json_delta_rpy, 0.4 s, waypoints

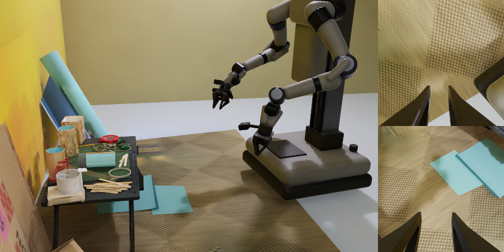R 421 -178 179, 55 53 -65, 70 -71 1, 34. L 401 263 111, 16 -14 -98, -66 -75 0, 20. Base. Camera 1156 1726 820, -28 -90 -34, -96 29 0

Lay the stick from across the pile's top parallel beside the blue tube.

{"right": {"position": {"x": 0.1, "y": -0.1, "z": 0.0}, "rotation": {"roll": 0.0, "pitch": 0.0, "yaw": -0.1}}, "left": {"position": {"x": -0.1, "y": -0.1, "z": 0.0}, "rotation": {"roll": 0.0, "pitch": -0.1, "yaw": 0.1}}, "base": {"forward": 20.0, "left": 0.1, "turn_left": -0.3}}
